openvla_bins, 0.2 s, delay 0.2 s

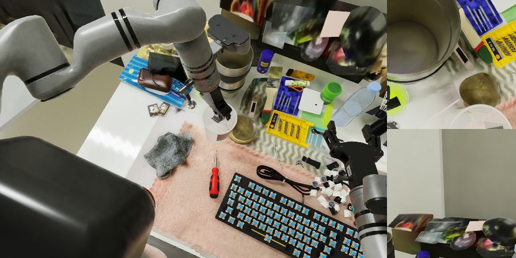R 310 4 571, 12 -77 63, 99 12 -5, 64. L 64 -38 696, 28 44 86, 59 62 -51, 14. Camera 753, -1 -41 -91

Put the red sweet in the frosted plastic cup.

128 128 128 128 128 128 255 127 131 136 128 128 128 0
